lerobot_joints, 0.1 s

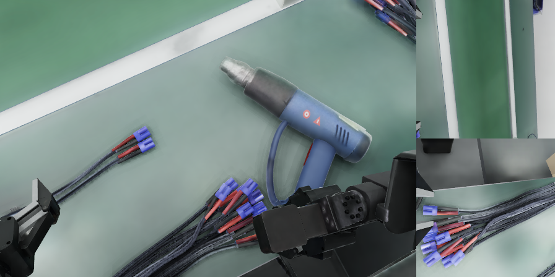R joints 5 -50 51 -153 12 75 36, 161 -81 87, 8 44 -90, 98 -18 0, 30. L joints 22 11 11 -161 24 79 5, 356 227 222, 81 -11 -58, -13 -99 1, 107. Camera 162 33 845, 22 -11 -97, -44 -90 0
{"right_j1.pos": 4.7, "right_j2.pos": -50.4, "right_j3.pos": 51.4, "right_j4.pos": -153.5, "right_j5.pos": 11.5, "right_j6.pos": 75.0, "right_j7.pos": 36.0, "right_grip.pos": 28, "left_j1.pos": 22.4, "left_j2.pos": 11.2, "left_j3.pos": 11.0, "left_j4.pos": -160.5, "left_j5.pos": 23.8, "left_j6.pos": 78.9, "left_j7.pos": 4.9, "left_grip.pos": 100}

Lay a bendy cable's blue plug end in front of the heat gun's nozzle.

{"right_j1.pos": 2.2, "right_j2.pos": -48.5, "right_j3.pos": 54.5, "right_j4.pos": -152.0, "right_j5.pos": 12.8, "right_j6.pos": 77.7, "right_j7.pos": 36.0, "right_grip.pos": 27, "left_j1.pos": 22.4, "left_j2.pos": 11.2, "left_j3.pos": 11.0, "left_j4.pos": -160.5, "left_j5.pos": 23.8, "left_j6.pos": 78.9, "left_j7.pos": 4.9, "left_grip.pos": 100}
